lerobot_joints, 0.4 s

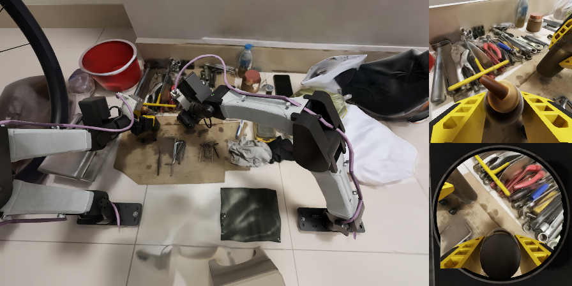R joints 54 134 110 -28 1 1, 355 124 85, 38 50 -78, 80 -60 1, 47. L joints 1 85 26 23 31 20, 354 283 85, 71 -50 -50, -57 -82 1, 45. Camera -33 3 613, 46 2 -89, 3 -100 -1
{"right_j1.pos": 54.3, "right_j2.pos": 134.0, "right_j3.pos": 110.3, "right_j4.pos": -27.7, "right_j5.pos": 1.2, "right_j6.pos": 0.6, "right_grip.pos": 50, "left_j1.pos": 1.2, "left_j2.pos": 85.2, "left_j3.pos": 26.5, "left_j4.pos": 23.3, "left_j5.pos": 31.1, "left_j6.pos": 19.6, "left_grip.pos": 48}

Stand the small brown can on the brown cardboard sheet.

{"right_j1.pos": 54.4, "right_j2.pos": 135.0, "right_j3.pos": 107.9, "right_j4.pos": -21.8, "right_j5.pos": 0.2, "right_j6.pos": 0.2, "right_grip.pos": 3, "left_j1.pos": 1.2, "left_j2.pos": 85.2, "left_j3.pos": 26.5, "left_j4.pos": 23.3, "left_j5.pos": 31.1, "left_j6.pos": 19.6, "left_grip.pos": 0}
